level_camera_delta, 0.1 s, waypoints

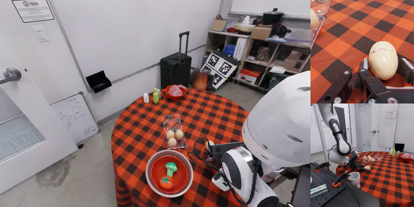R 262 652 417, -8 50 86, 100 0 9, 49. Camera 674, -3 63 78, 100 5 0

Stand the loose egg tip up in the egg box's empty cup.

R501498500499500501455
